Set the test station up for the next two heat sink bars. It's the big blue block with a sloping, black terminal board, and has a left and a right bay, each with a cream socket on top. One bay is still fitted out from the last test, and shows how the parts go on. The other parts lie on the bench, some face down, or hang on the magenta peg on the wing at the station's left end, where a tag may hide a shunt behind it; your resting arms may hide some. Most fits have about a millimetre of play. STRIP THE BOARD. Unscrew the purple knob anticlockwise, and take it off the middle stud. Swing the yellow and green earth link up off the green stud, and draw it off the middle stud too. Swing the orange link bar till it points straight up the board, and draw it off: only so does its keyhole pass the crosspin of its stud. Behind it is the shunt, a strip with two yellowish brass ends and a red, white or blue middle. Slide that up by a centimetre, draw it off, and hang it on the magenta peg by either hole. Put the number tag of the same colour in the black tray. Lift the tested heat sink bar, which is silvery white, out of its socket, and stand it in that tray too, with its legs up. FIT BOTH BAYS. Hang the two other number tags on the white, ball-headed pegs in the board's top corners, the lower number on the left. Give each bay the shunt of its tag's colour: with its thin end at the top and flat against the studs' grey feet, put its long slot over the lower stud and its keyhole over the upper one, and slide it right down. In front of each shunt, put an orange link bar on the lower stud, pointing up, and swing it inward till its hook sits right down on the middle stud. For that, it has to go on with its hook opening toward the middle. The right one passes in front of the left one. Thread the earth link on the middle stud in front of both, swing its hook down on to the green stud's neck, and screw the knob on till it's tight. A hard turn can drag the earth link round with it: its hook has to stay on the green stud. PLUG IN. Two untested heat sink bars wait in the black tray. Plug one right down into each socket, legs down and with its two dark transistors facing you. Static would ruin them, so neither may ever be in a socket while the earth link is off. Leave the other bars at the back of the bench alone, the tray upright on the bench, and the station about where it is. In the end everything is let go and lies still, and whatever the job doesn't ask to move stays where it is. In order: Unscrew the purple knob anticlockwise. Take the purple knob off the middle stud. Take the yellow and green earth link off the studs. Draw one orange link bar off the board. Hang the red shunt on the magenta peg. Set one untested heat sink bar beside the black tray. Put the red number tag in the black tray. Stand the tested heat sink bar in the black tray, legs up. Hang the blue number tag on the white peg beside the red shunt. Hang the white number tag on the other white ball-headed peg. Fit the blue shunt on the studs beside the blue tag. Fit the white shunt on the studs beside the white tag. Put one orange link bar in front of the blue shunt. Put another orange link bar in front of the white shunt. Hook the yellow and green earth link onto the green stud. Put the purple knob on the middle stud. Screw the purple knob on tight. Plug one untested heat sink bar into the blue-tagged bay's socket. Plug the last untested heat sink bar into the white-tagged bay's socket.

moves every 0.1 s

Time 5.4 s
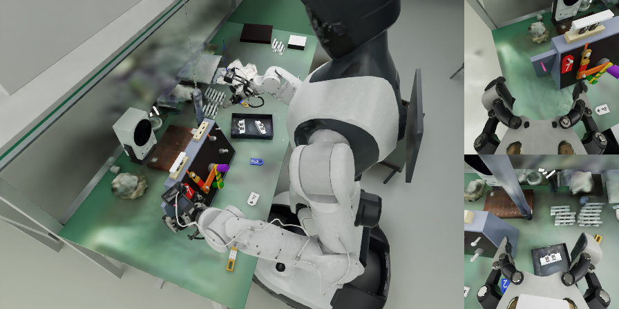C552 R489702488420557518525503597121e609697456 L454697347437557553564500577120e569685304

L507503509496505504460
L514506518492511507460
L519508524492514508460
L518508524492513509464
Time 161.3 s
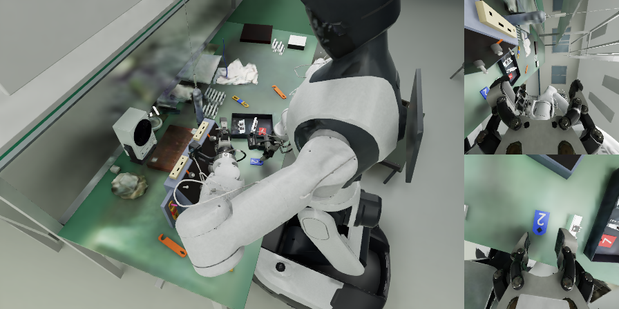C552 R530740434458591504494493600053e598675497 L489677417492512599505401512108e489618293

R501506495493514496500
R502507494493516495500
R501505496495511497500
R502503497497504498500
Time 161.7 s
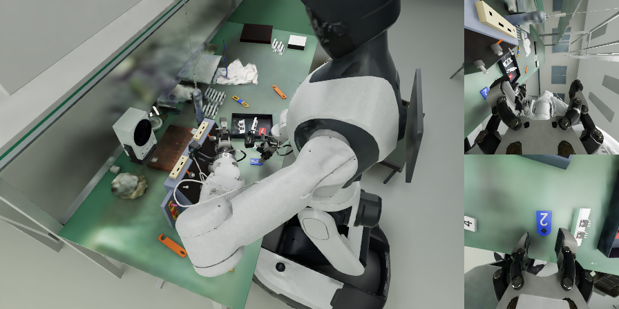C552 R530742432462593504511500599053e605682489 L489677417492512599505401512108e489618293

R501502500e506504494
Re505504495
hold
hold
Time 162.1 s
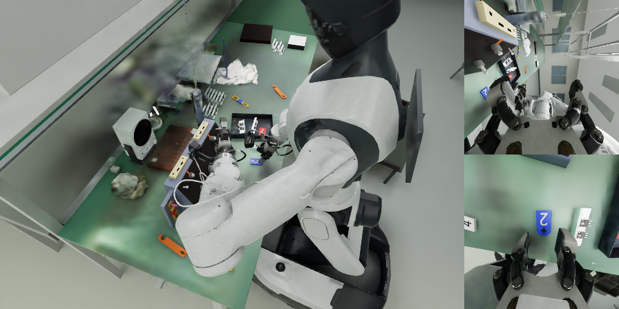C552 R530743433463593503511501599053e607683487 L489677417492512599505401512108e489618293

hold
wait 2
R500503500
R500506500
R500507500
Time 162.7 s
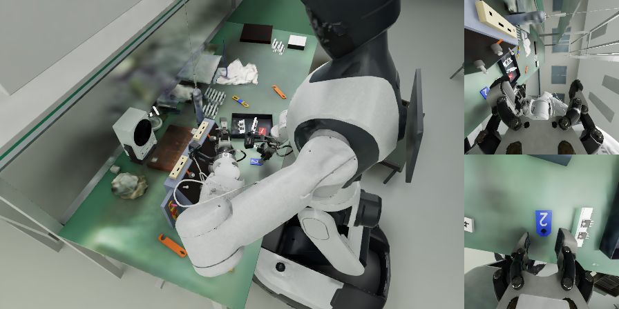C552 R531744433463593504511501599053e608683486 L489677417492512599505401512108e489618293

R501506500e515508485
R500506500e518510482
R503508500
R502508501
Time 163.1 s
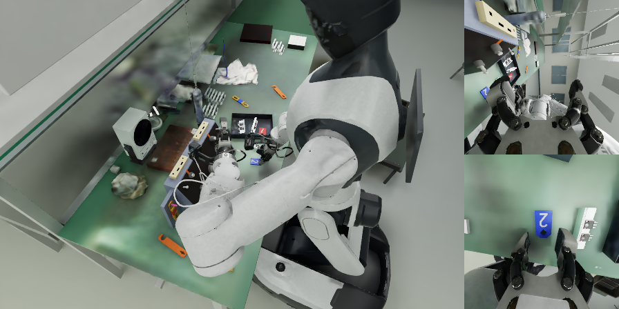C552 R531747433463593503511501599053e612686482 L489677417492512599505401512108e489618293

R500506500e511505488
R500504500e512506485
R502504499
R501505500
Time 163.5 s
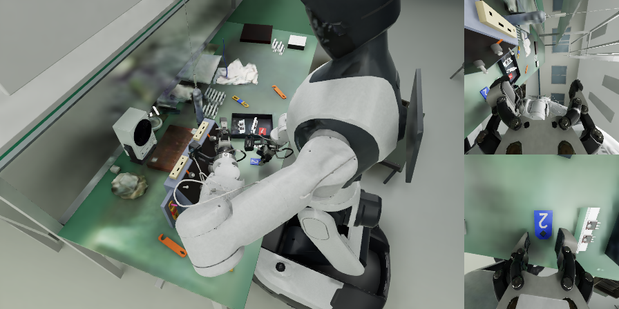C552 R531748433463593503511501599053e615687479 L489677417492512599505401512108e489618293

R500506500
R500506500e510504487
R500505500e511505485
R502504499
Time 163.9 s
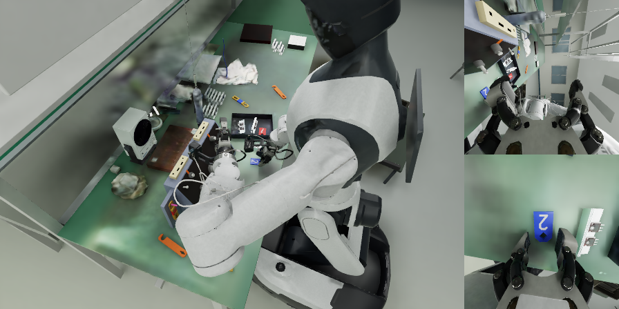C552 R531751433463593503511501599053e618688475 L489677417492512599505401512108e489618293

R501502500
R499501500
R499502500e506503490
R499502500e508503489
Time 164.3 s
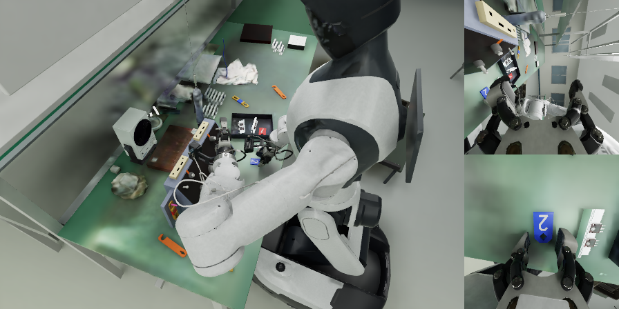C552 R530751433463593503510501599053e619689473 L489677417492512599505401512108e489618293

R501502500
R501502501
R500502500
R500502500
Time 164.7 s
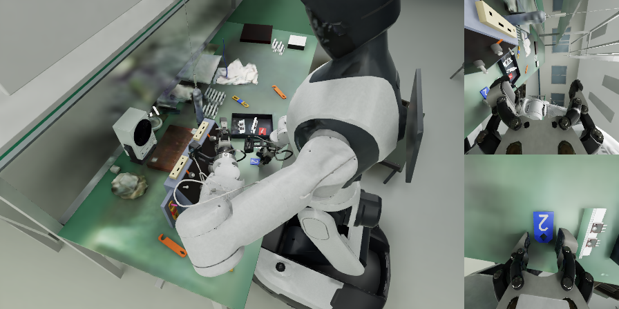C552 R530752433463593503511501599053e620689472 L489677417492512599505401512108e489618293

R500500500
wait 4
R500499500
R500499500500500500460
R499499500500500501460
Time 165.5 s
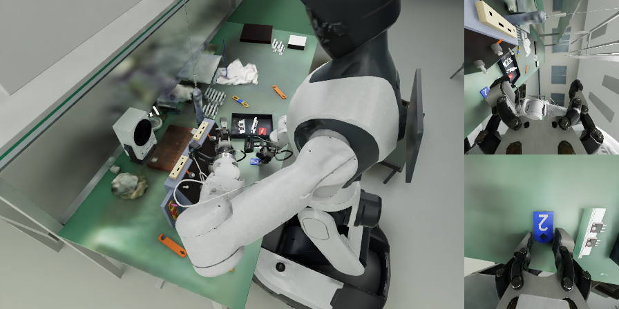C552 R530751433463593504511501599038e620689471 L489677417492512599505401512108e489618293

R500500500500500500460
R500500499500500500467
R500500500500500500467
R500500500500500500467
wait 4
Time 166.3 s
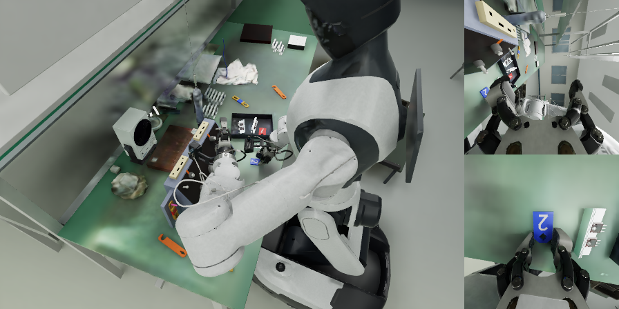C552 R530751433463593503511501599034e620689471 L489677417492512599505401512108e489619293

R500498500 L499510489504501500460
R500496500 L498519477508501499460
R500494500 L495528471507500498460
R499491501 L503527472505502496477
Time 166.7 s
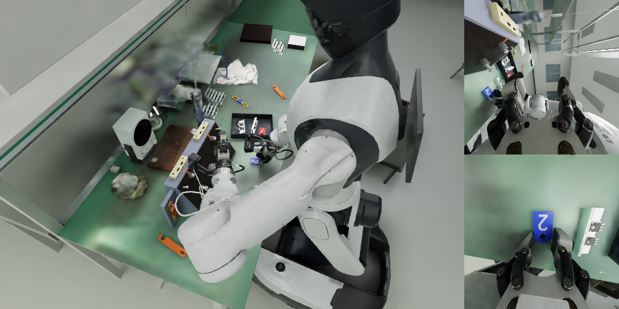C552 R531750433463593503511501599034e620689472 L489682409494500600503400501060e490624291

R499488501e504501495 L511526473502503493489e512519485
R499486501e504501494 L514525472501503492500e515519482
R500491499 L506515483501500495500
R499493498495501502490 L509514485500501496500
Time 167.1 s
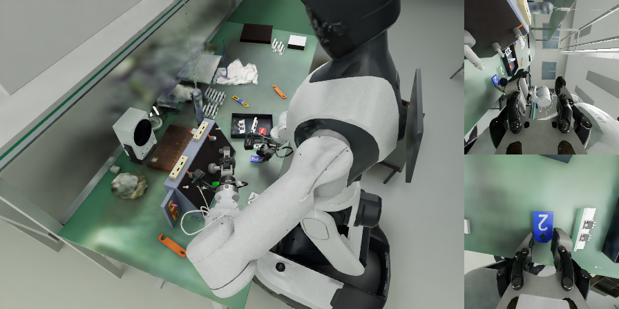C552 R530746432463593502511502599034e621689471 L494690400498499600495400498054e494629286

R499492498490502503490 L517515481501503494500
R500491500489503504490 L521521475499503492500e514512486
R501495501494502502490 L513514484499501495500e515510486
R501495499494502501490 L512513486499500495500
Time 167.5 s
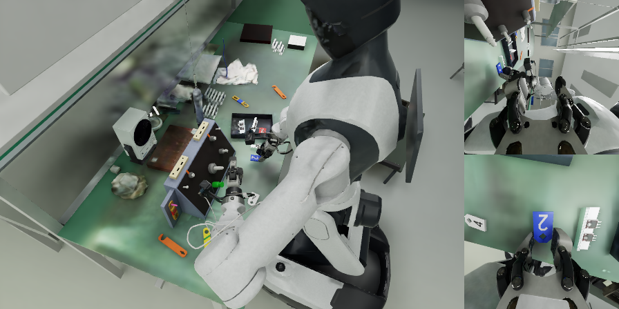C552 R530743431459591491514515598034e626687471 L501695392501498600487401498054e498633283

R499492496490502502490 L520515483499502494500
R499490497489502503490 L525518478499502493500
R500494499494502502490 L515512486499501496500e512508490
R500494498494502502490 L516512486499501496500e514508489
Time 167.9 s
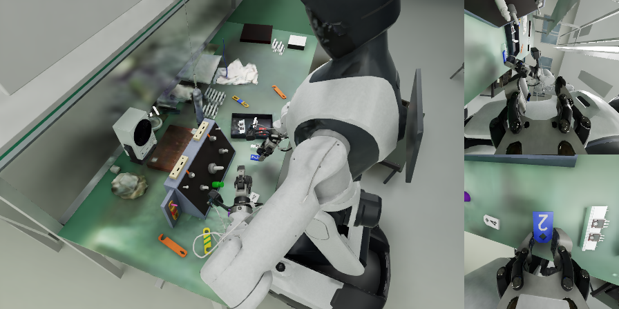C552 R530741430457588482515527595034e629685471 L508700387504499600480402500054e501635281

R499491493490502502490 L521513482499501495500
R499490493489502502490 L527517479499502494500
R499494497494502502490 L517511487499501496500
R499491493491502502490 L505506495
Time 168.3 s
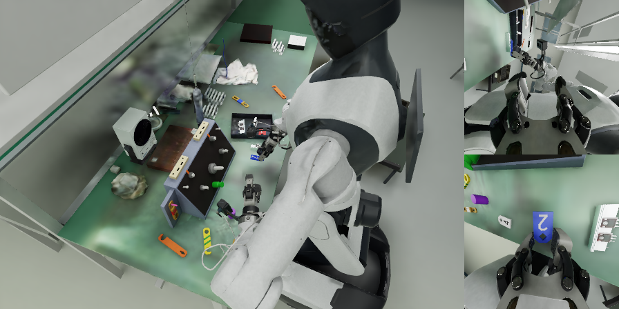C552 R530737426453583470516541590034e633684469 L516705380506499600473404501054e505637277

R498485486485502502490
R497483485483503502490
R497483484482503501490e509502482
R497483482482503501490e506503480 Le507503495
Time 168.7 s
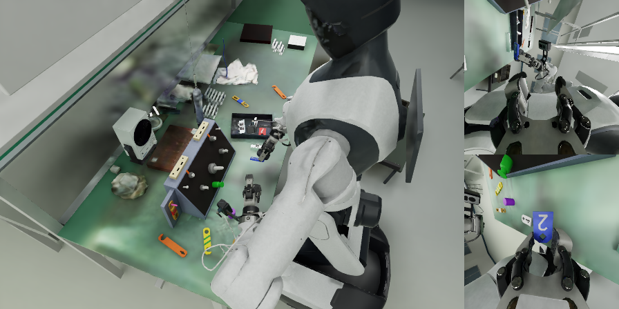C552 R528730419450572451517563576034e636684464 L516705380506499600473404501054e506638277

R497483481482502500490 Le508503495
R497483480482502499490
R497483480483501499490
R497483479483501499490
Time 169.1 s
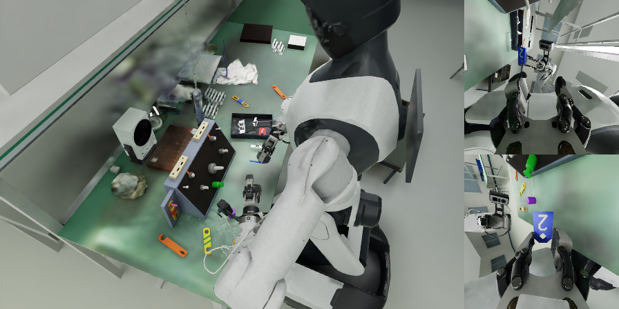C552 R527722410450557435519580556034e637686458 L516705380506500600473404501054e507638276

R497482478482501499490
R497482477482500499490
R497483478482499498490 Le507502496
R496482479482498498490 Le507502495
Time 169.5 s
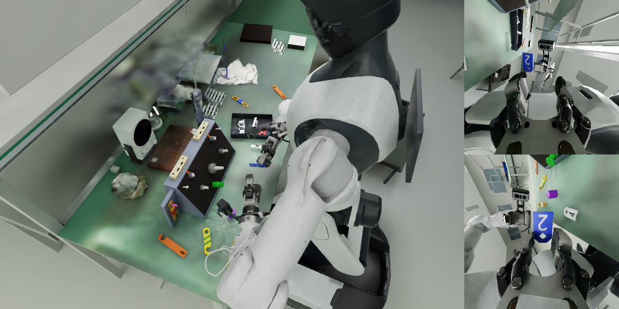C552 R526714400452539422521592533034e635688451 L516705380506499600474404501054e508638275

R495482479483498498490
R497490488490499499490
R498491489491499499490
R498489488490499498490
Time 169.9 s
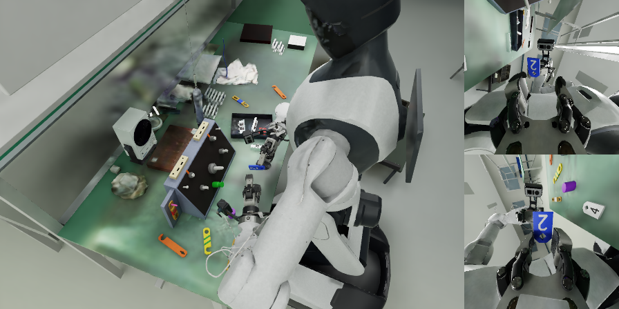C552 R525709394454526415523596517034e632690448 L516705380506499600473404501054e509639275

R498489488490498498490
R499494492493499499490
R499495494495499499490 Le506502496
R499494494494499499490 Le507502496
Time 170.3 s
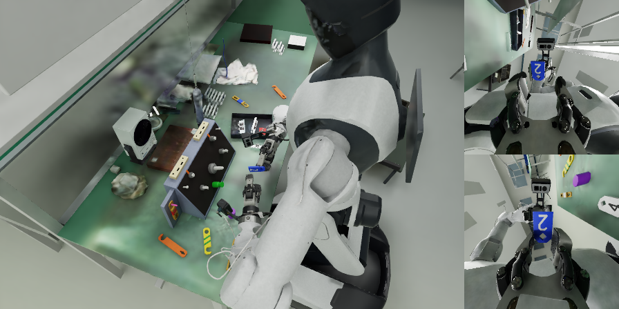C552 R525706390456518412524597507034e630691445 L516705380506500600474404501054e510639274

R499494494495499499490
R499496495496499499490
R499495495495499499490
R500496495495499499490
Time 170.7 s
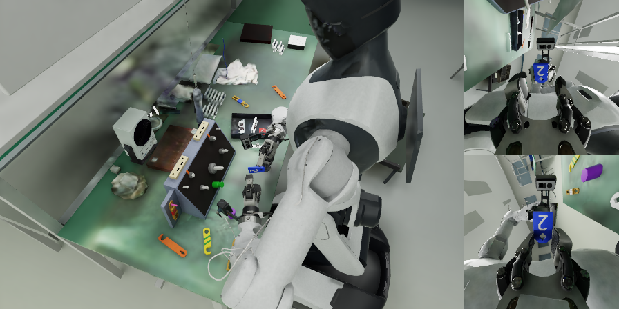C552 R524704388457512410526597501034e629692444 L516705380506499600473404501054e510639274

R500496495496499499490
R499496497
R499498498
Re499501505
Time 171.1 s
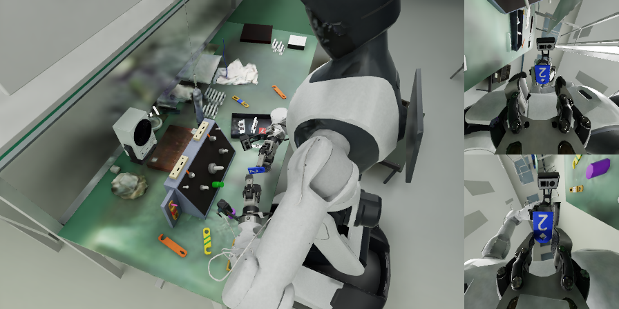C552 R524703387458510410526596499034e628692443 L516705380506500600473404501054e511639274

Re499500505
hold
hold
hold
L500500505
